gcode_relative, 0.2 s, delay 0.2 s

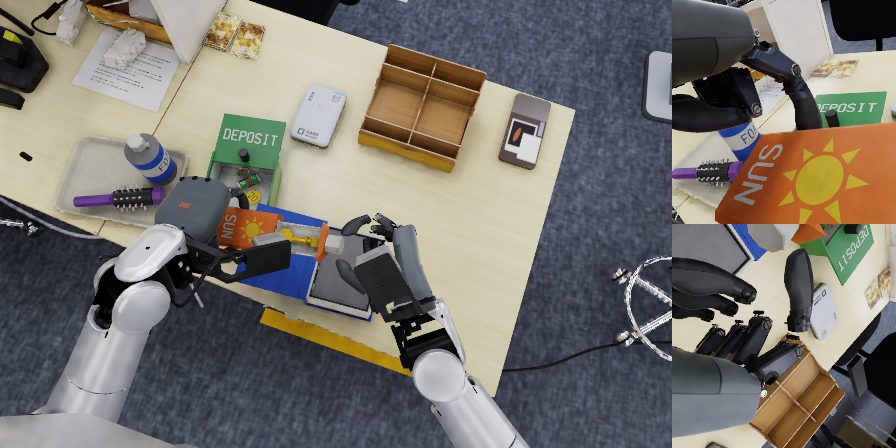R 351 26 221, -5 95 -31, 99 10 14, 35, tips 22 90 50, 6 150 132, -22 86 78, -43 102 81, -63 119 75. L 347 191 171, 13 -15 -98, -99 -10 -11, 59, tips 20 -57 57, 16 -154 141, -18 -102 59, -38 -117 64, -56 -130 67. Camera 195 -10 851, 28 9 -96, 29 -96 0

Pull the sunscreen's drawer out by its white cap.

T1 G91 G1 X7.9 Y-25.6 Z-16.1 A-15.7 B-1.7 C1.9 S16.9
T1 M100 (index) -0.2 -9.0 -2.4
T2 G91 G1 X20.8 Y-23.3 Z-22.8 A6.6 B3.4 C0.1 S13.1
